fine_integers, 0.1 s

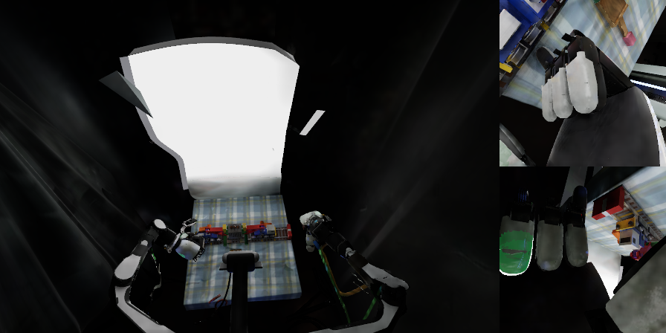R 434 -296 79, -26 49 -84, -95 2 30, 90, tips 47 137 67, 57 20 76, 27 85 -6, 44 78 -15, 57 75 -29. L 466 222 31, 36 1 -93, -64 -73 -25, 54, tips 36 -113 74, 41 -36 82, 19 -77 4, 34 -75 -9, 48 -74 -22. Camera -47 -45 1183, 64 0 -77, -3 -100 -3
43353,-29558,7890,-19318,21364,8360,8979,4720,13688,6726,5723,1977,7596,2735,8488,-594,4414,7829,-1507,5727,7542,-2905,46553,22241,3113,-27472,10900,-5058,5405,3590,-11257,7433,4084,-3570,8163,1930,-7658,376,3434,-7544,-864,4807,-7430,-2231

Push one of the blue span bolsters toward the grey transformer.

43355,-29559,7887,-19336,21352,8380,9484,4731,13646,6731,5734,2023,7594,2728,8485,-600,4414,7829,-1507,5724,7542,-2908,46394,21043,3294,-27511,10889,-5105,6027,3597,-11216,7429,4089,-3612,8153,1929,-7658,375,3431,-7543,-867,4806,-7430,-2232
